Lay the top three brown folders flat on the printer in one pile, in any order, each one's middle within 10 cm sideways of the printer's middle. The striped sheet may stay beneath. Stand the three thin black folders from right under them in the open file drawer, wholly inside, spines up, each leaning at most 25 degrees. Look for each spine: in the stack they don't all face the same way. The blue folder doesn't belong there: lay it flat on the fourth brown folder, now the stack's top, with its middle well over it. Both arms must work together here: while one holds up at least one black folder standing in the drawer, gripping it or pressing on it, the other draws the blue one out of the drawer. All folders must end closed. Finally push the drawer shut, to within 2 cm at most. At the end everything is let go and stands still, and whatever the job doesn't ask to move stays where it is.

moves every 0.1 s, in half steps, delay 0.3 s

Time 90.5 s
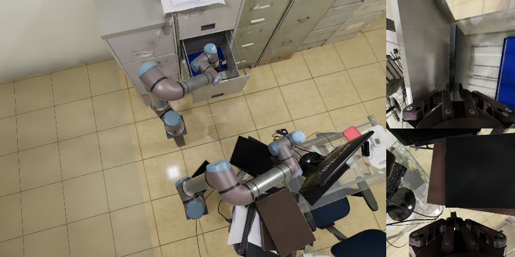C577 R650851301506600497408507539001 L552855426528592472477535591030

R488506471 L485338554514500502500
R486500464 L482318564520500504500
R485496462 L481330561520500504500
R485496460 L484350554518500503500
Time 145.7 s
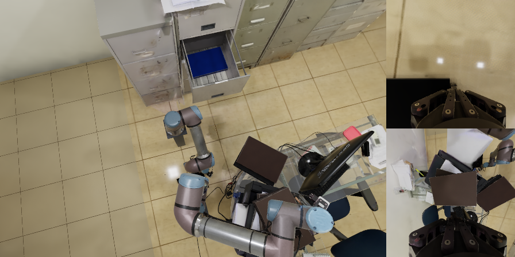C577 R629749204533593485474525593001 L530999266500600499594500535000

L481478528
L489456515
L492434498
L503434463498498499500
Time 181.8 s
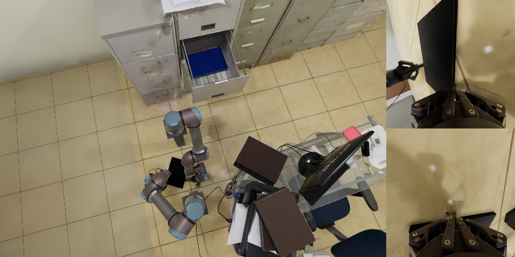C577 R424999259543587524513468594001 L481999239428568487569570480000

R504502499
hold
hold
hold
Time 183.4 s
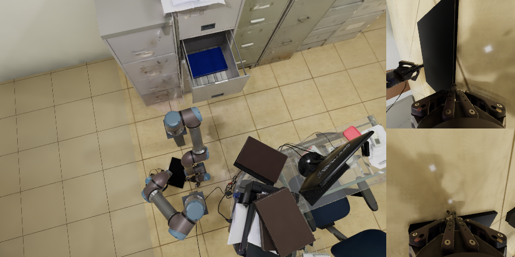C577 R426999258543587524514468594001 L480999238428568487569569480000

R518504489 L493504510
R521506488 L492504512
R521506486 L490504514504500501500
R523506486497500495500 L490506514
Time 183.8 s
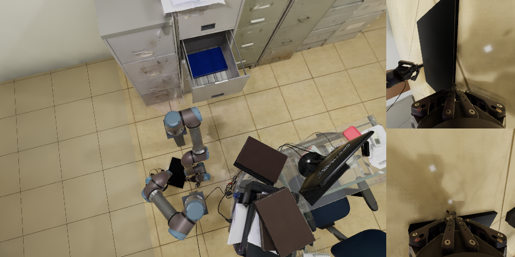C577 R426999258542587524514468594001 L480999238428568486569569480000

R521506486 L490506514
R521506486497500495500 L490504514
R521506486497500495500 L490504514
R521506486497500495500 L490504514
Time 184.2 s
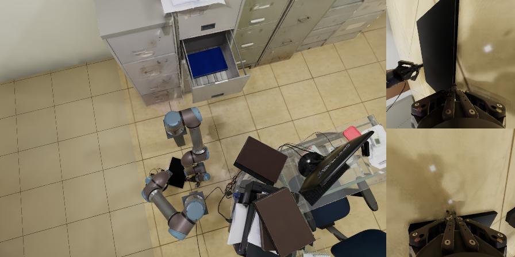C577 R426999258542587524514468594001 L480999238428568486570569480000

R521506486 L490504514
R521506486 L490504514
R521506486 L490504514
R521506486 L490504514
R521506486 L490504514
R521506486 L490504512
R521506486 L490504512
R521506486 L490504512
R521506486 L490504512
R521506486 L490504512
R521506486 L490504512
R521502486497500495500 L490504512
R521498486496500492500 L490504512
R523490486496500492500 L492504512
R523484486497500491500 L493504510
R524476484495500488500 L493504510
R526468485495500488500 L493504510
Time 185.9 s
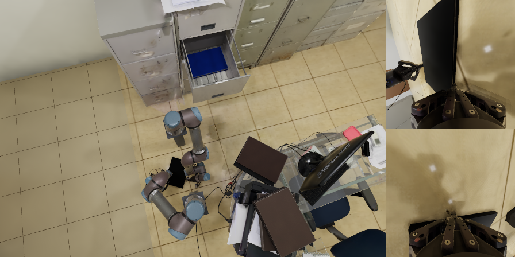C577 R427999258543587523514468594001 L481999239428568487570569480000

R528460484494500486500 L493504510
R530454484494500486500 L493504510
R533450483493500483500 L493504508
R535446481493500481500 L495504509
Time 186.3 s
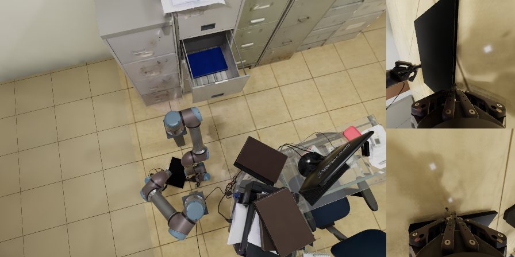C577 R427999258545586523513468594001 L481999239428568487570569480000

R538446480494500479500 L495504511
R539444481493500477500 L495504511
R539448481492500479500 L495502511
R539452481492500479500 L495502511
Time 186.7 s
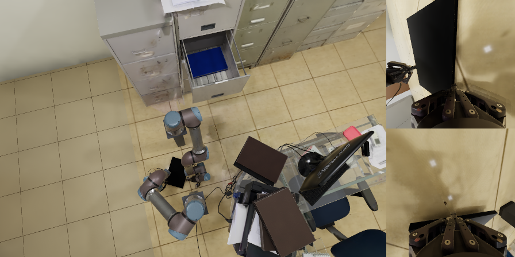C577 R428999258549584521512469594001 L481999238428569487570569480000

R540458479493500481500 L495502509
R540464479493500481500 L493502508
R538470480495500484500 L493502508
R538476480494500486500 L494502506
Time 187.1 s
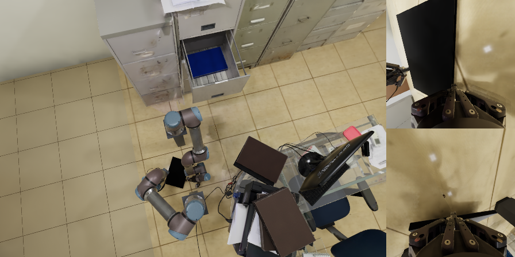C577 R430999258555581520509470595001 L481999238429569487570569480000

R533484481495500488500 L494502506
R531492482494500492500 L494502506
R526498483496500492500 L493502508
R526502485495500494500 L493502508
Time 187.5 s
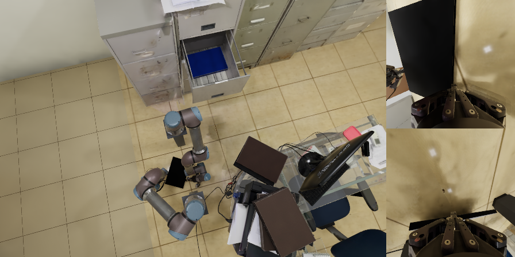C577 R432999257559578519508471595001 L482999239428569487570569480000

R524504484 L493502508
R524504484 L493502508
R524504484 L493502508
R524504484 L493502508
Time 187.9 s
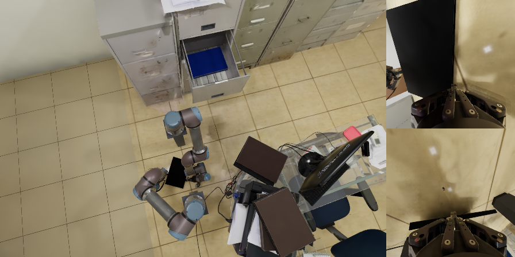C577 R432999257561577518507471596001 L482999239428569487570569480000

R524504484 L493502508
R523506486 L493502508
R523506486 L491502508
R523506486 L491502508
R523506486 L491502508
R523506486 L491500508
R526500485497500495500 L493502508
R528494484496500492500 L493502508
R535482481495500488500 L494502506
R542472479493500483500 L496502507
R546466479492500479500 L496502507
R551462476491500476500 L496502507
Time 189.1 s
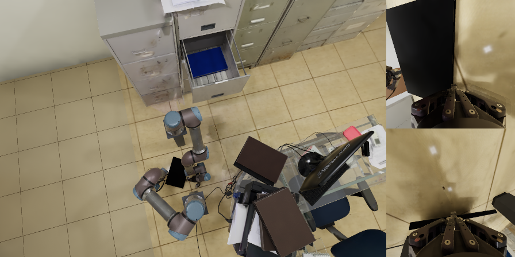C577 R433999257561577518507472596001 L482999238428569487570569480000

R556458475491500474500 L496502505
R558458476490500472500 L496502505
R558460474490500470500 L496502505
R558462476489500469500 L496502505
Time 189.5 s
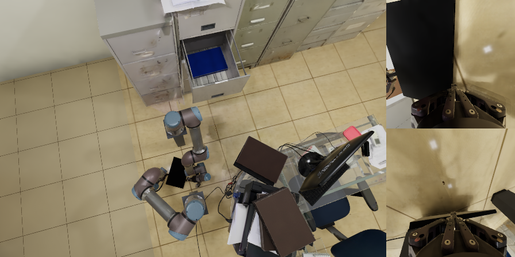C577 R435999256566573517505473596001 L482999238428569487570569480000

R556466475490500470500 L496502505
R553468477490502470500 L498504506
R500500500500500500500 L500500500
hold
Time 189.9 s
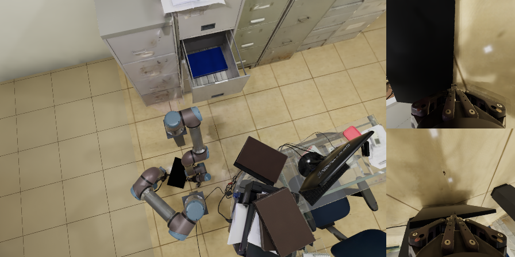C577 R439999255573566515502476597001 L482999238428568487569569480000

R491506501
R484514504502500507500
R489510503
R491508501
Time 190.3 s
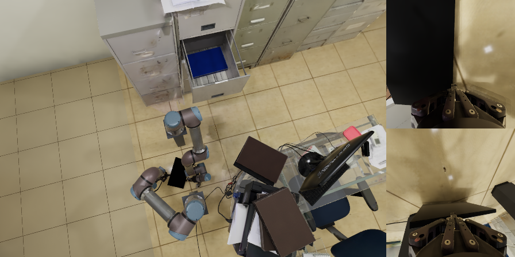C577 R440999254575564514502476597001 L482999238428568487569570481000

R493506502
R496504501
hold
hold
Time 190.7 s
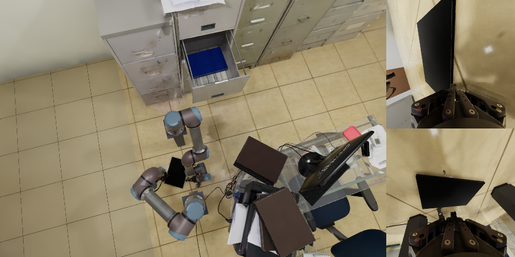C577 R439999255574566515502476597001 L482999238428568488569570481000

hold
hold
hold
R496502501490490499514 L502496507498500499500
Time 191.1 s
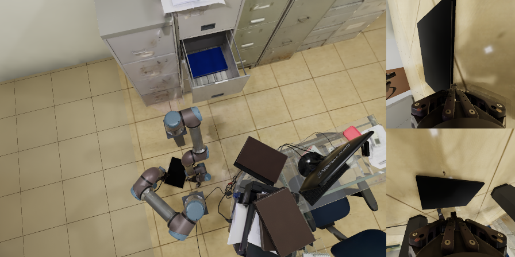C577 R439999255574566515502476597001 L482999239428568488569570481000

R489506503481482500500 L504494514
R475516507463464503514 L506494523
R464524510448450505513 L508494528496500499500
R452530514433434507512 L505496531
R443536516420422509511 L503498532
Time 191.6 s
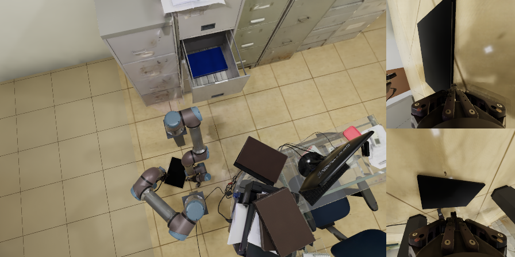C577 R438999255573566515499479598007 L482999239428568488569570481000

R438540519414414509523 L501500532
R435542520409410510523 L499500531
R433542519407408511524 L499500523
R433542519407406511523 L500500515
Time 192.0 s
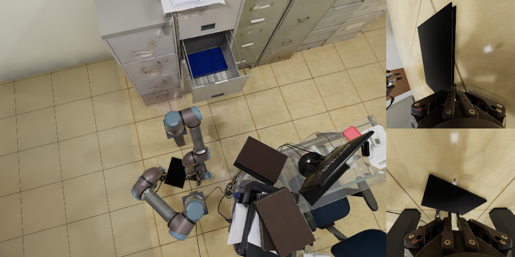C577 R433999256568572514475504597020 L483999243428568487569569480000

R440542517409404512520 L501500509
R447542515410402512519 L501500504
R465540510416396514511
R479540506421394518510
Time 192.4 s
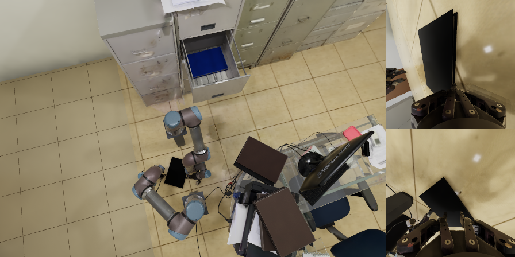C577 R425999258560579509441536572043 L482999246428568487569569479000

R491540503425390519505
R499538502428390522500
R504538499430388522500
R507538498430388522500
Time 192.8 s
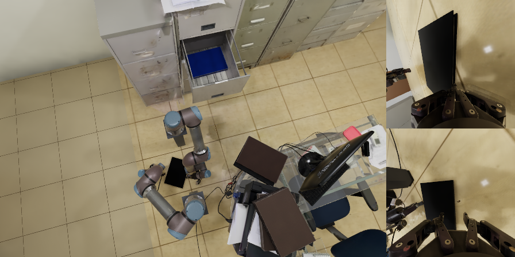C577 R420999260553585503417550525058 L482999246428568487569569479000

R508538496430388522500
R509538497430388522500
R508538496432390523506
R507538498434390524506
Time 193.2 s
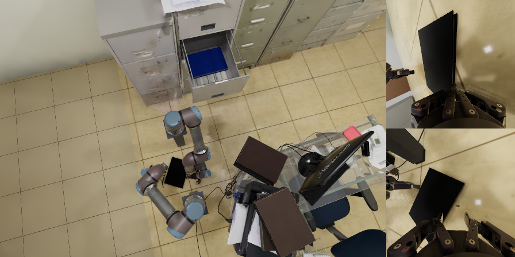C577 R420999260544590499414542470061 L482999246428568487569569479000

R507534498441404522507
R507530498449414518507
R511532497460438513500
R513536498472456508500
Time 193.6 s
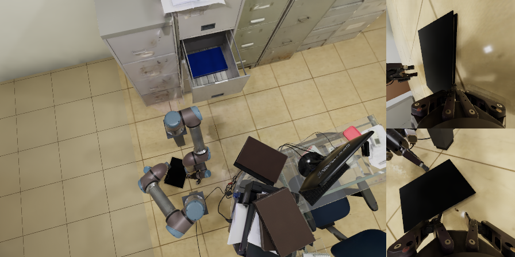C577 R421999259537592491436519426064 L482999246428568486569569479000

R516538496484474505500
R516538496491486503500
R516536496496492501500
R516536496
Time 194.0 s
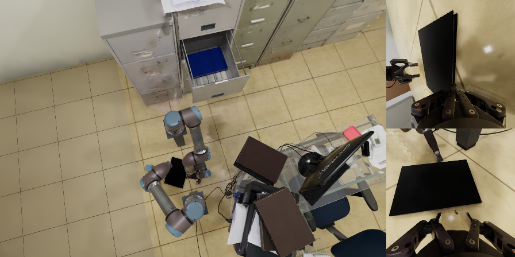C577 R422999258535592485460501408068 L482999246428568486569569479000

R511528497
R509518499
R506510500
R504504501
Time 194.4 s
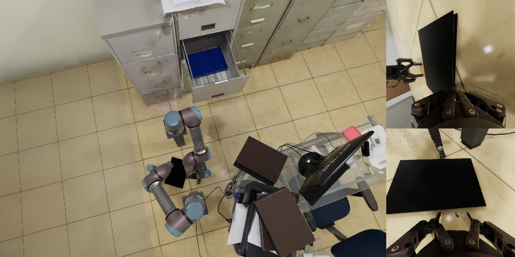C577 R424999258535592484464498407068 L482999246428568487569569480000

hold
hold
hold
R505502506 L499500502
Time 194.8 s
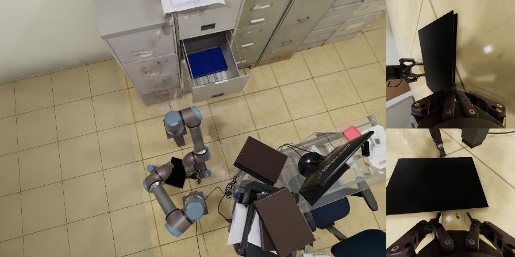C577 R424999258535592484464498407068 L482999246428568487569569480000

R508504509 L497500503
R510504507 L495500503
R509502505 L495500503
R508502500 L495500503
R507500498 L497502503
R508502496 L496502505
R508502494 L496502505
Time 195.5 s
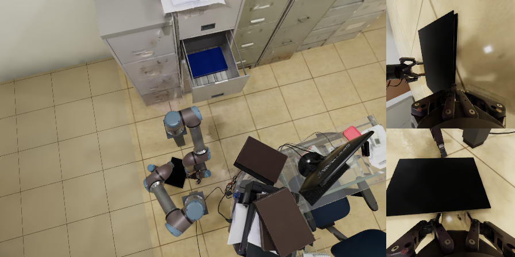C577 R426999259535592484464498407068 L482999246428568486569569480000

R511502493 L496502507
R511502491498500499500 L495504509
R511502491 L495504511
R512502489 L495504511504500501500
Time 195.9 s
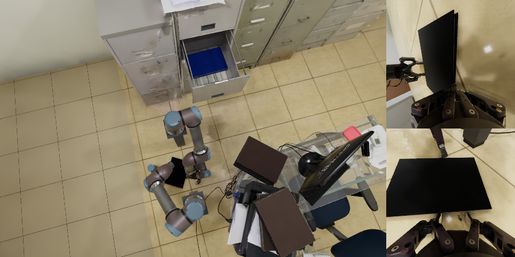C577 R426999259535592485465498407068 L482999246428568486570569479000

R511500491499502496500 L494504513
R511498491 L494504513
R511494491502504492500 L494504513
R511492491504504489500 L494504513
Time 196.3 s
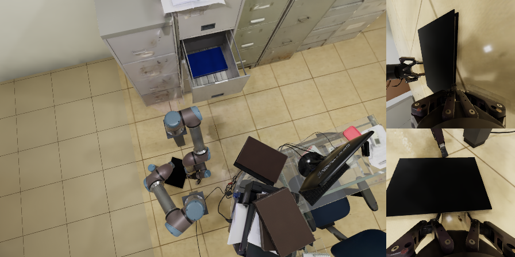C577 R426999259535593485465498406068 L482999246428568486570569479000

R511488491506506487500 L495504511
R511486491506506487500 L495506511
R511486491507506483500 L495506511
R513486491510506482500 L496506511
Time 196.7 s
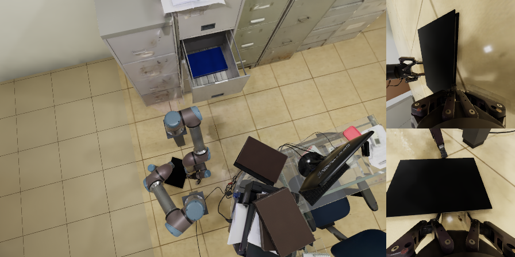C577 R426999259536592485463500407068 L482999246428568486570569480000

R515486492513504479500 L496506511
R500500500500500500500 L500500500500500500500
R500500500500500500500
R496502501 L500500500
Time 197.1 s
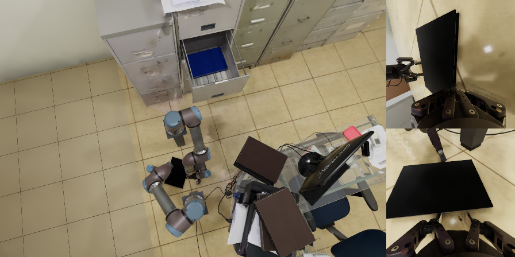C577 R427999259541591488461505408068 L482999246428568486570569480000

R496502501 L492498504
L492498504
R496500501 L492498504
L495498503
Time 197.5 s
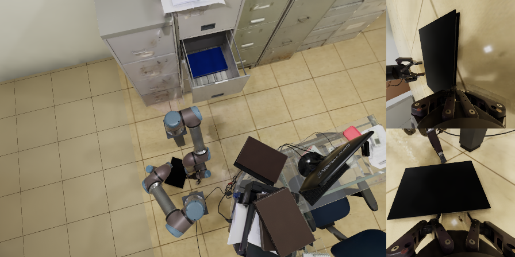C577 R427999259542590489461506408068 L482999246428568486570569480000

hold
hold
hold
hold
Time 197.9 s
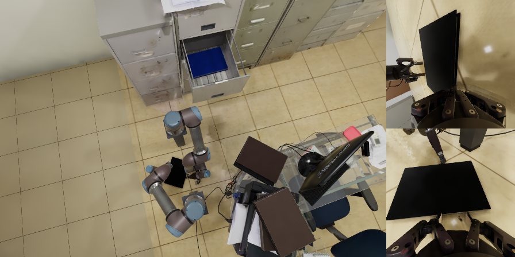C577 R427999259542590488461506408068 L481999246428568486570569480000

R491498503498498514500 L496492501500500500525
R484496505496496526500 L491484503500502500525
R481498509496494534500 L486478504502502501540
R477500512495494536500 L484472504502502501540
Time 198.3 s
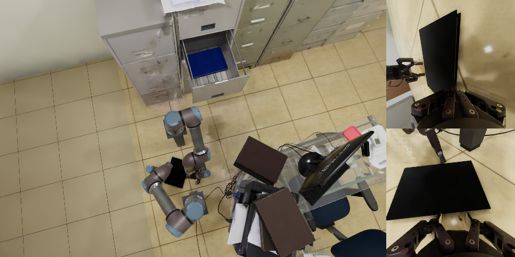C577 R426999259541590488461506408068 L481999246428568486570569480000

R487508507497496529500 L487478502502502501535
R496516505499498518500 L491484501500502500525
R501514503499498510500 L496490501500502500511
R506512500 L498496499500500500509
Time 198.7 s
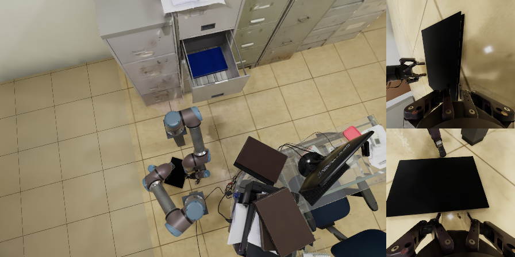C577 R425999259531594487463500407068 L480999247428568487569569480032

R504508499 L496502501
R502504501 L493508502
L489512503
L486516506
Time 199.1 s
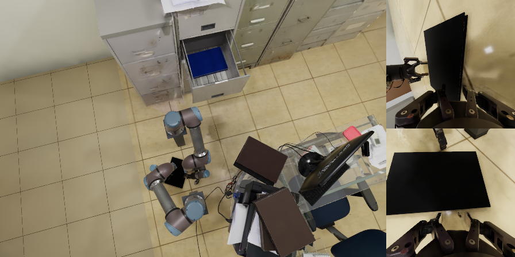C577 R424999260525596487463497407068 L479999247428568488569569479050

L487514509
L492510506
L494506505
L496504505
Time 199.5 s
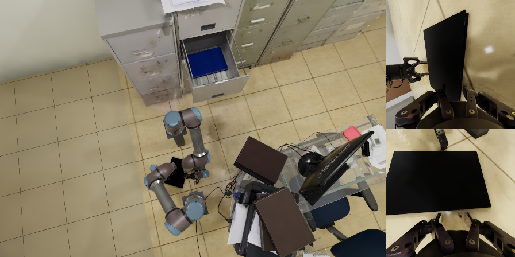C577 R424999260525596487464497407068 L478999247428568488569569480050

L499504504
L499504504
L499504504
hold
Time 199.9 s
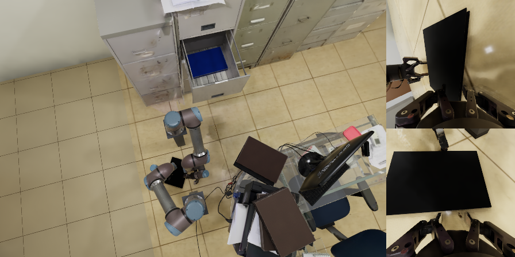C577 R424999260525596487464497407068 L477999247428568488569569480050

hold
hold
hold
hold
hold
